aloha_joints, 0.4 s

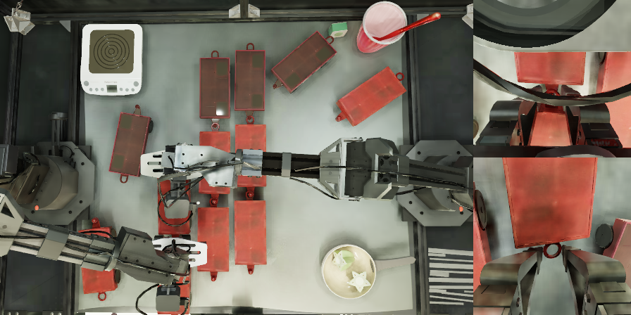R joints -4 54 -48 1 67 -94, 43 168 40, -1 30 -95, -2 95 30, 19. L joints -25 13 22 -3 64 69, -138 162 38, 0 14 -99, 1 -99 -14, 21. Camera 2 -6 850, 7 3 -100, 0 -100 -3
[-0.433, 0.235, 0.391, -0.049, 1.109, 1.201, 0.38, -0.077, 0.941, -0.835, 0.018, 1.177, -1.643, 0.36]

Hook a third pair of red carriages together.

[-0.431, 0.234, 0.397, -0.049, 1.105, 1.202, 0.63, -0.077, 0.943, -0.832, 0.017, 1.173, -1.642, 0.00]
